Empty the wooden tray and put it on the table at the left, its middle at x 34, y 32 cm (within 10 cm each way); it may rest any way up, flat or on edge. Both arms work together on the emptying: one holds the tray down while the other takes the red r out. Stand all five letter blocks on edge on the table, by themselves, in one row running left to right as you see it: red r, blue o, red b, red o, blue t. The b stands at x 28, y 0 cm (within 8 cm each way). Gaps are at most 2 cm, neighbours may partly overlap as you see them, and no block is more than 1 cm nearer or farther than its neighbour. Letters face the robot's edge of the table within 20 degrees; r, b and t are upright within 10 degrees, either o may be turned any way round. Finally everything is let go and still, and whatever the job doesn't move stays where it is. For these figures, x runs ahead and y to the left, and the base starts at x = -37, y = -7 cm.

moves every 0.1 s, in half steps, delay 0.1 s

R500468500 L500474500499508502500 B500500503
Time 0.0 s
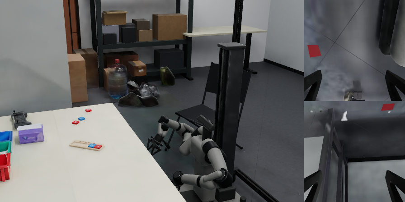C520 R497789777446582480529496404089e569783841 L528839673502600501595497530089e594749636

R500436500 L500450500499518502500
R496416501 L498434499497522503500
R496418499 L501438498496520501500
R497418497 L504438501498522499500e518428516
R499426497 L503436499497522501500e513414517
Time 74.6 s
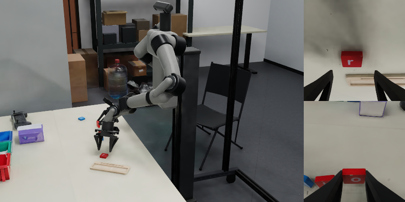C520 R427695688417537458455500590030e531651757 L445701619487592464595500468057e525613605

R497512503
R497510503
R497510503
R495506502
R495502502
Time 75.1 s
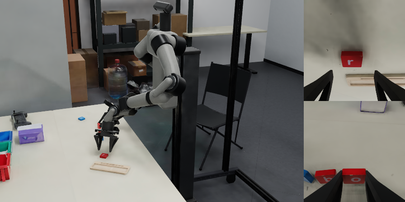C520 R428698688417537458456501590030e531651757 L445701619487592464595500468057e525613605

R494500504
R494498504
R495498502
R495498502
R495500502
R497500503
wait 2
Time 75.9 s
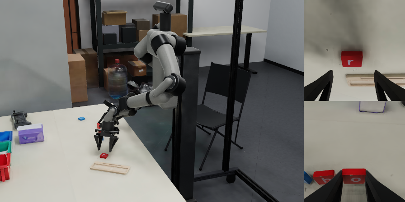C520 R428698688417537459456501590030e531651756 L445701619487592464595500468057e525613606

hold
R499504497 L497516501
R500508496 L496532500500502500500
R501506496 L499526504
R501508498 L499514504
R501514498 L496510500
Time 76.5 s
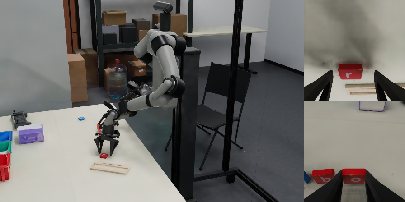C520 R428700688416537459456500590030e531651756 L445706620488593464594500467057e525616607

R501516498 L497510497
R501510498 L499508497
R498504499 L496502499
R498504499
L499502497500500500460
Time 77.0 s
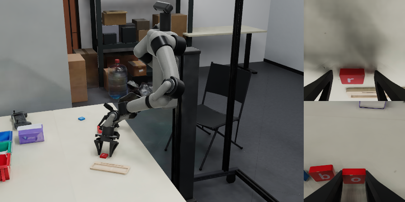C520 R428703688416537460457500590030e530652755 L444708620487592464594500466058e524617608

L499502497500500500460
L501502498500500500460
L502502501500500500471
L502502501500500500471
L502502501500500500471
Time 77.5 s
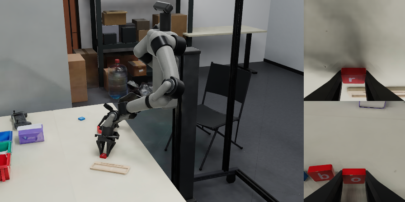C520 R428703688416537460457500590030e530652755 L444708620487592464594500466031e524617608

R501500498500500500514
R500500500500500500509
R501498498500500500507
R500498500
R500500500
R501498498
R500498500 L501494503502498501490
R500500500 L501488503504496501490
L502484505506496502490
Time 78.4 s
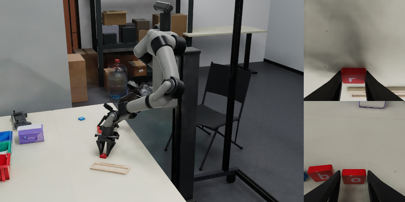C520 R428703688416537460457500590037e530652755 L444708620487592464594501467031e524617608

L500482504503496503490
L494480498
L494480500500498504490
L496478500502496505490
L496480500
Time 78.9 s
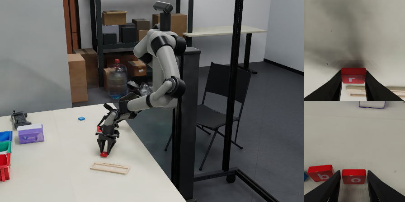C520 R428703688416537460457500590037e530652755 L445706621486593466595503469031e525617607

L494486498
L492488497
L494488498
L494488498
L494488498
L495490496
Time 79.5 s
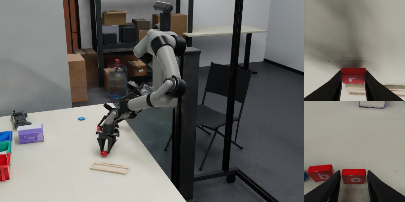C520 R428703688416537460457500590037e530652755 L445705621486593467595504470031e526616607

L497494497
L498496499
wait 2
Re492500510 Le498498499
R504486501 L497494508508490507490
R508470503 L497490514516482514490
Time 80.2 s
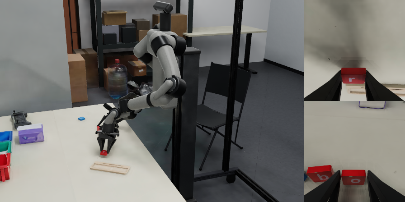C520 R427703688416537460457499590037e530652755 L444704621485593468596506472031e526616606

R506444500 L498490518519478518490
R504432500 L508502520520476516490
R502452501e518492502 L507506515514486509490
R490484522505498491520e507496505 L505504515515484512490
R480508542511494481520 L500500517519478518490
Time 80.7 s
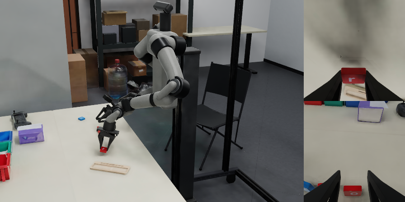C520 R427691688416537460457499590041e531651758 L443702625476595478597522491031e530617607

R464496551511494483512 L504500525521474518490
R463490544510494485500 L507504526522474517490
R465494543511492483500 L505504525523474519490
R465494543511492483500 L505502521523474519490
R463492542510492485500 L506504524523476517490
